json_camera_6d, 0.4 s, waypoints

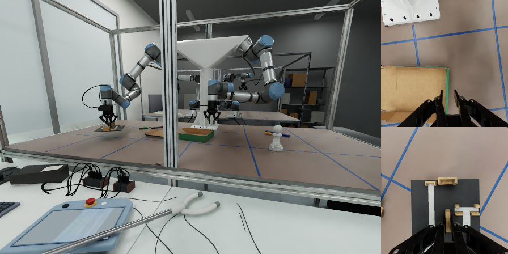R -648 -6 1302, 0 98 20, -97 5 -22, 13. L 167 -34 1279, 0 98 20, 92 7 -38, 34. Camera 341, 0 -98 -20
{"right": {"position": [-0.648, -0.006, 1.302], "rotation": [0.228, 0.199, -0.953, -0.974, 0.047, -0.223], "gripper": 0.013}, "left": {"position": [0.167, -0.034, 1.279], "rotation": [0.385, -0.182, 0.905, 0.923, 0.075, -0.378], "gripper": 0.034}}

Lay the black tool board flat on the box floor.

{"right": {"position": [-0.649, -0.006, 1.302], "rotation": [0.229, 0.198, -0.953, -0.973, 0.047, -0.224], "gripper": 0.000}, "left": {"position": [0.271, -0.007, 1.187], "rotation": [0.153, 0.001, 0.988, 0.986, -0.065, -0.152], "gripper": 0.034}}
